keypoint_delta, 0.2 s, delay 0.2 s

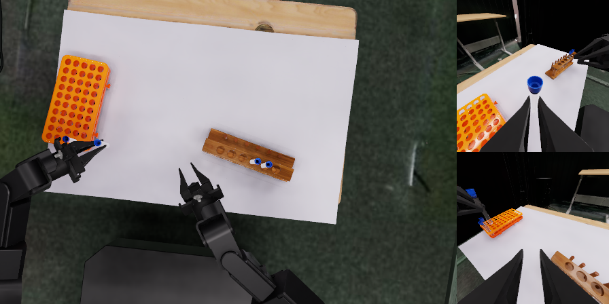R -99 1330 5, -43 34 84, 90 5 44, 27. L -302 1314 64, 81 38 44, 48 -1 -88, 11. Camera 1507, 0 100 4, 100 0 0

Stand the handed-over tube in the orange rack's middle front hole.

R538528465579494544597499507 L393496514486509521488509508
